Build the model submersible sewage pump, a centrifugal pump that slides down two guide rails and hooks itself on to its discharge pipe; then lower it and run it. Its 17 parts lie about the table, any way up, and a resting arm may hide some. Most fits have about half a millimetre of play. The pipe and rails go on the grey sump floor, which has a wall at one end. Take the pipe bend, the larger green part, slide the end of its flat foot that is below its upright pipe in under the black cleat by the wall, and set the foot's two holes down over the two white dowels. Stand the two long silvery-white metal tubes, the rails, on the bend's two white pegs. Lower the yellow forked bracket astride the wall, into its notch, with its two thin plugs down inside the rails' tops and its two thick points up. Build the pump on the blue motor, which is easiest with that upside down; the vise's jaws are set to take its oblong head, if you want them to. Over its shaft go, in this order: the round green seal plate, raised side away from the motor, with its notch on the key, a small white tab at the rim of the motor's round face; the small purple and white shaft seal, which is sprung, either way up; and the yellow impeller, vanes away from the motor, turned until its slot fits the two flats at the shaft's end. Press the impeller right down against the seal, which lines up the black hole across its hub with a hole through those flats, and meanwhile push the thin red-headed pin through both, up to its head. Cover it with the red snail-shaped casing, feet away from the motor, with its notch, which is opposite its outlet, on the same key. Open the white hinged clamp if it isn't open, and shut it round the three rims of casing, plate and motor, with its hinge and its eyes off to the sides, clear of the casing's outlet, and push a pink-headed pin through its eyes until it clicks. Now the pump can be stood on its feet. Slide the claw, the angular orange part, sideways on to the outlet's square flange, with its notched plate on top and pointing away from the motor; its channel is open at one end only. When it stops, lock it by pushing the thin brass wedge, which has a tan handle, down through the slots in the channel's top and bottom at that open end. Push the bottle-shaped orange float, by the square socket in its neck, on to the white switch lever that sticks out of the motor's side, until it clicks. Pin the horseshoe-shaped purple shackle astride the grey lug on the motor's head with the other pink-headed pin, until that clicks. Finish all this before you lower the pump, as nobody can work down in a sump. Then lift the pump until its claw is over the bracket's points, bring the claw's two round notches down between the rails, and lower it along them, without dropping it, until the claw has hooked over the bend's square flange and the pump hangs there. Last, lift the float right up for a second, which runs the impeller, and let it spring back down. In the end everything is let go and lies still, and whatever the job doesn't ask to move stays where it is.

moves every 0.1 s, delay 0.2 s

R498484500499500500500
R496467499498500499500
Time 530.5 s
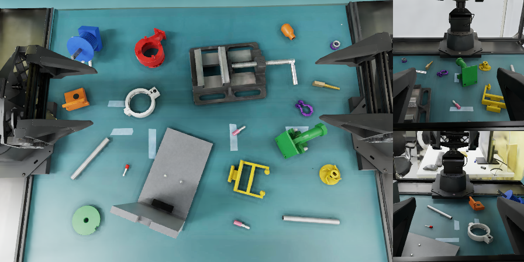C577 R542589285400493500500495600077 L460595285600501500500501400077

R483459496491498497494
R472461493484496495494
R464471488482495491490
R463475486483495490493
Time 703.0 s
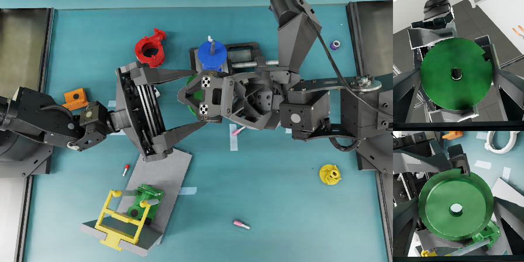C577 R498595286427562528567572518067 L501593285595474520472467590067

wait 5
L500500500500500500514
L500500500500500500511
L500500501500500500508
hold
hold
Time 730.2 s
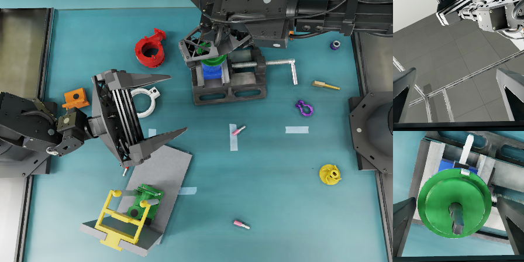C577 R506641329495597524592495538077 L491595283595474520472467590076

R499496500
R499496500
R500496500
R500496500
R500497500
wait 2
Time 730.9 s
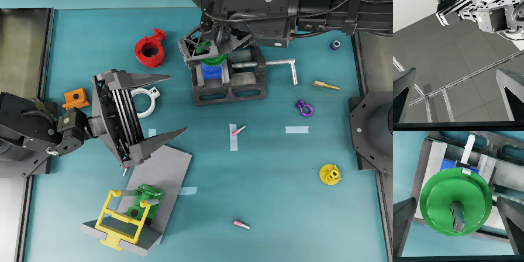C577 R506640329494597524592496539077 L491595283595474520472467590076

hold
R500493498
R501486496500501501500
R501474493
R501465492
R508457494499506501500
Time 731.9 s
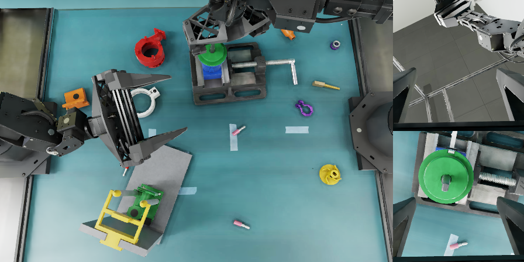C577 R511623327494597523596499529076 L491595283595474520472467590076

R546491514496518500495
R543499511497516499500
R542503510497515499495
R543504510496515499495
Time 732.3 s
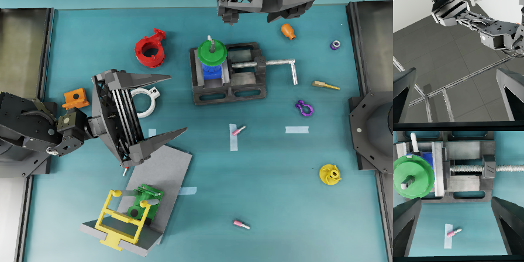C577 R525613332495598520600503506066 L491595283595474520472467590076

R543506511496515499500
R542507511496515499495
R542507511496516499495
R541508511496515499500
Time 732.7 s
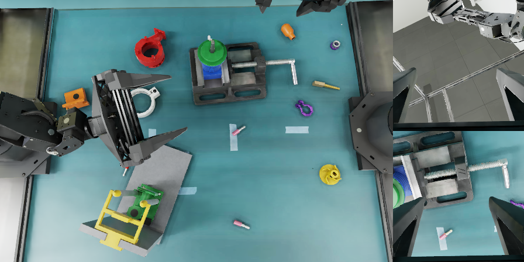C577 R540612335497598518599505488061 L491595283595474520472467590076

R542508511496515499495
R542509511496516499495
R542509510495516499500
R541511510495515499495
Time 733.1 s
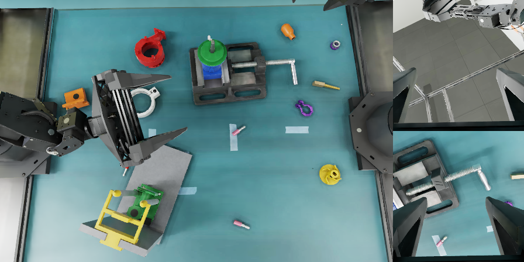C577 R552612339498599516596506473055 L491595283595474520472467590076

R542513510495516498495
R541515510495515498500
R538521509494515499500
R536527508494515499500
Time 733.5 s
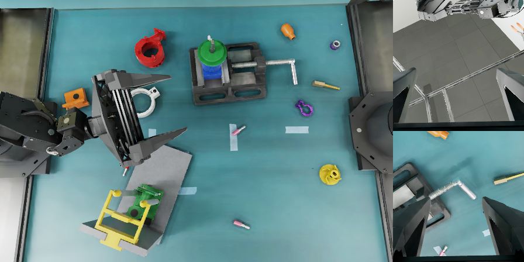C577 R569612343499599513588507452048 L491595283595474520472467590076

R534530508495515499500
R529536506495515500500
R524542505494515500500
R520544504494515500500
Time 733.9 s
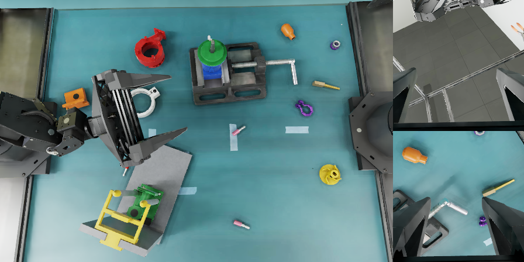C577 R581619347500600510577506437048 L491595283595474520472467590076

R517547503494515499500
R515550502494515499500
R513551500493515500500
R509537499494510500500
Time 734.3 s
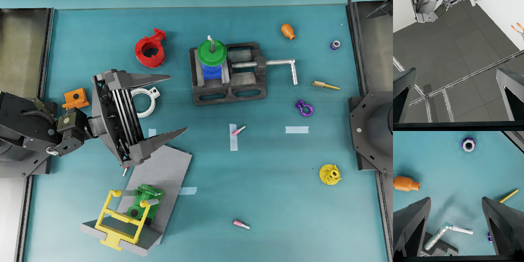C577 R588630349500600508564506423048 L491595283595474520472467590076

R508533498494509499500
R507533497494509499500
R508534497494509499500
R508530497495507499500
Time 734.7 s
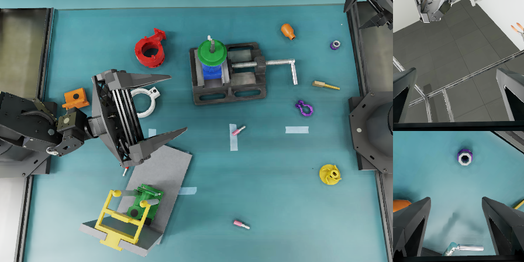C577 R591641350499600505553505416048 L491595283595474520472467590076

R506526496495506499500
R504523495495504499500
R503521494495502499500
R503520494495501499500
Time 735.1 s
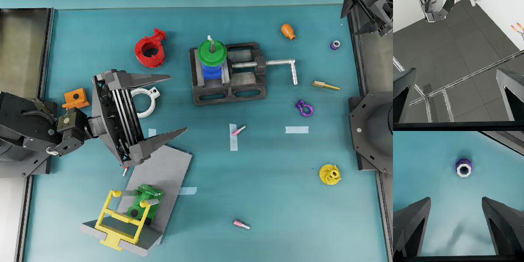C577 R592647351499600504546504412048 L491595283595474520472467590076

R504520494496500498500
R504519494496500498500
R503520494495500498500
R503517494495500498500
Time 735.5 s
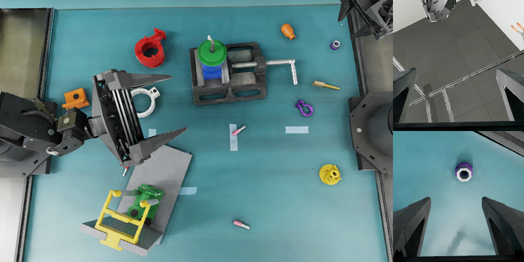C577 R592651351498600504545504411048 L491595283595474520472467590076

R504514493496500498500
R503512493496500499500
R503511493496500499500
R503510494496500498500
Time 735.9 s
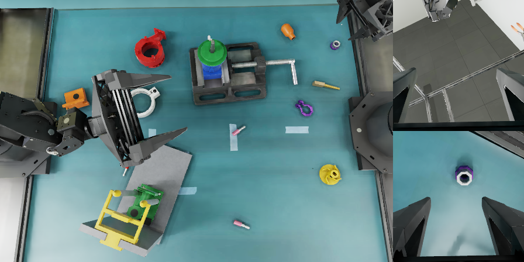C577 R592653351499600504546504411048 L491595283595474520472467590076

R504510493496500498500
R503508495496500499500
R502505497
R501503498
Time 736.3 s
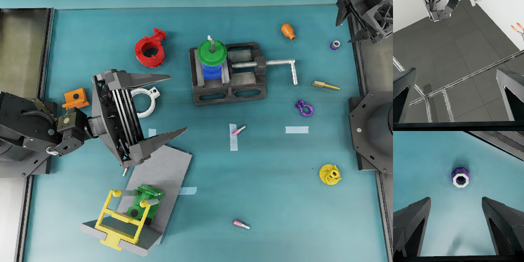C577 R593654350499600502546502411048 L491595283595474520472467590076

R500501499
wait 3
R500509499500498500500
R500517499500496500500
R499519500501495500500
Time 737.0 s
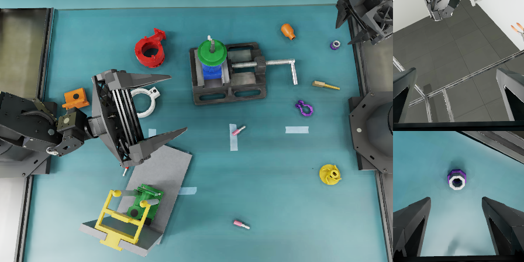C577 R593656349500600500546500411048 L491595283595474520472467590076

R499517500501497500500
R499513500
R499511500500499500500
R499509500
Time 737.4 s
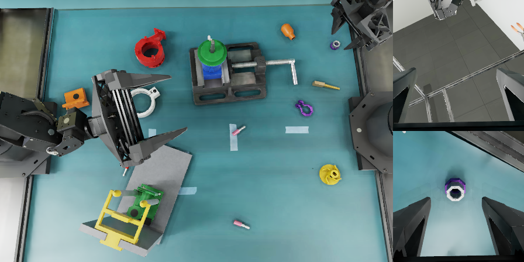C577 R593662349500600500549500413048 L491595283595474520472467590076

R499507500
R499507500
R499508500
R499508500
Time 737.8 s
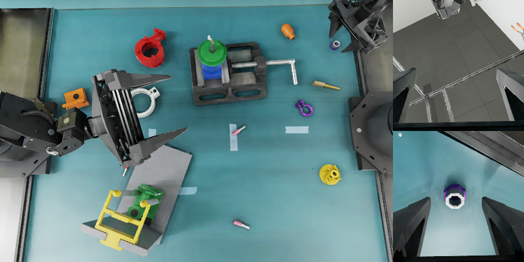C577 R593665349500600500550500413048 L491595283595474520472467590076

R499504500
R499502500
hold
hold
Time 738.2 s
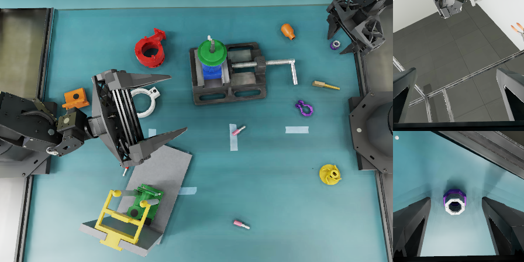C577 R593667349500600500550500413048 L491595283595474520472467590076

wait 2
R498502500501498500500
R498503502
R498503501
R498501500
R498500500
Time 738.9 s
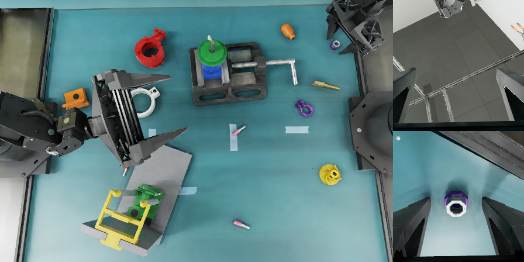C577 R593668349500600501550501413048 L491595283595474520472467590076

R498500500
R498500500500499500462
R498500500500499500462
R500501499500499500475
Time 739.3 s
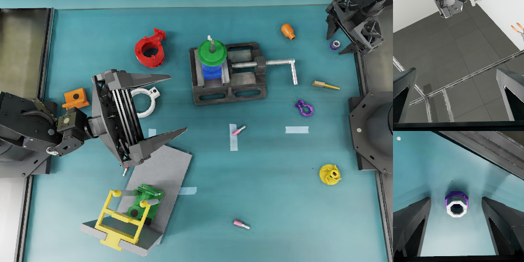C577 R593668349500600501550501414048 L491595283595474520472467590076

R500500499500500500489
R500501499500500500489
R500501499500500500489
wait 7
R494485498500498500490
R487469496499496500490
R468459494500490501490
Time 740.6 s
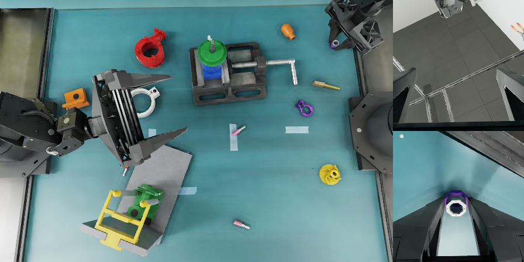C577 R592667349500600501551501414021 L491595283595474520472467590076

R452457495502486502490
R450464494502486502490
R454470496502488502490
R459474498502491502490
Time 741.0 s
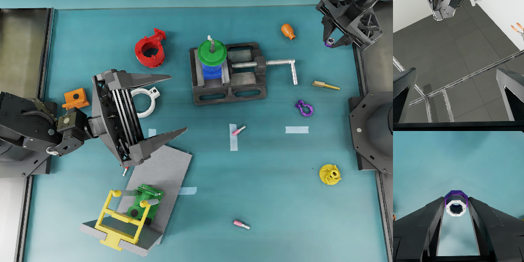C577 R584658345500600498561498420021 L491595283595474520472467590076

R470479501503494502490
R470480499502494502490
R467479499502492502490
R461477497501490502490
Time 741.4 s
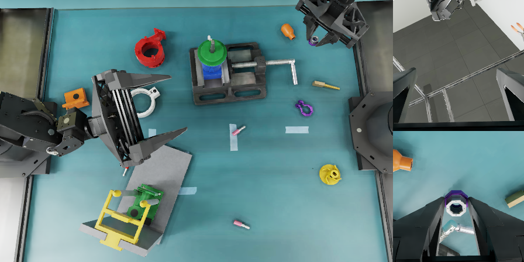C577 R570650342500600499572499431021 L491595283595474519472467590076

R470482499501493502490
R470481499501494502490
R466479499502493502490
R459476496502490502490
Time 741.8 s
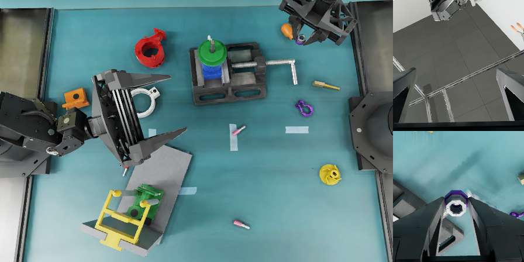C577 R560645340500600498579499439021 L491595283595474519472467590076

R469481497501493502490
R470481498501493502490
R467478499501492502490
R460475497501490503490
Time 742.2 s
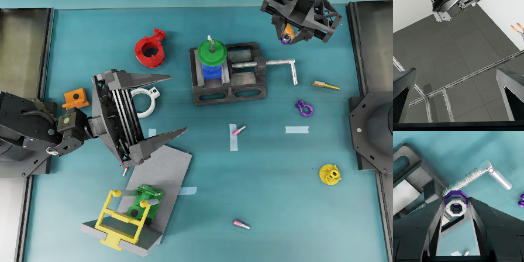C577 R549640337500600498585499447021 L491595283595474519472467590076

R469480497501493503490
R469480497502493503490
R465477498502492503490
R460474496501489503490
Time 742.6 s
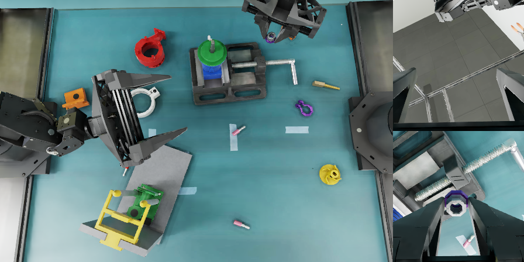C577 R540636335500600498590499455021 L491595283595474519472467590076

R470478497501492503490
R470478497501493503490
R466476497501492503490
R460473495501490503490
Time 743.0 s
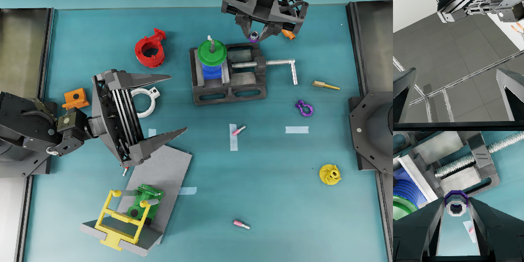C577 R528631333500600498594499466022 L491595283595474519472467590076

R469477496501492503490
R472481497501493503490
R473483498502494504490
R473483498501494504490
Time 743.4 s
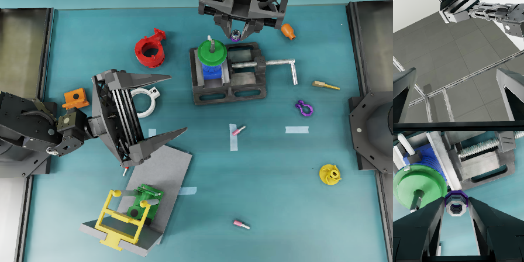C577 R518626331501600497597499476022 L491595283595474519472467590076

R476484498501495504490
R483484500501497503490
R489491501502499503490
R493494502502500504490
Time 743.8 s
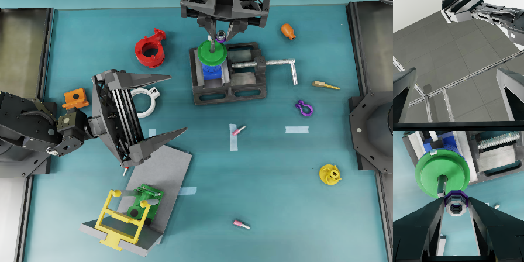C577 R510624329501600497599499483022 L491595283595474520472467590076

R493496502501500504490
R495499502501500503490
R496500502
R496499501
